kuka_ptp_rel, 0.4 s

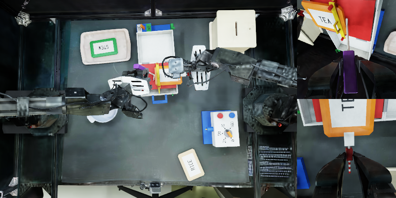R joints -26 -1 26 5 55 -30, 141 -140 119, 0 17 -99, 100 3 1, 10. L joints 2 0 24 49 43 59, 140 40 186, 54 -45 -71, 10 87 -48, 20. Camera -9 5 871, 7 2 -100, -1 -100 -2

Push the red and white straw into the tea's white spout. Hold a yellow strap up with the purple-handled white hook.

R: PTP_REL {A1 0.18, A2 0.69, A3 -0.89, A4 -0.38, A5 0.67, A6 0.03}
R: GRIP(0.0)
L: PTP_REL {A1 -0.01, A2 -0.09, A3 0.01, A4 0.09, A5 0.01, A6 -0.08}
L: GRIP(0.0)
